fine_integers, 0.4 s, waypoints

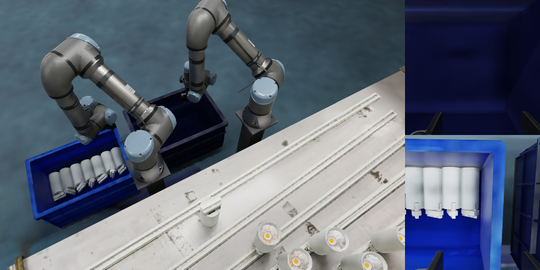R -449 -441 471, 1 1 -100, 3 100 1, 87. L -433 140 467, 1 0 -100, 2 100 1, 88. Camera 570 -327 1803, -47 25 -85, 48 88 0
-44883,-44090,47076,401,31322,104,8711,-43316,13971,46687,342,31282,76,8760

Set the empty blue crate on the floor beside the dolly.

-44022,-28925,44289,405,31351,112,8760,-42406,29219,43949,340,31320,76,8760
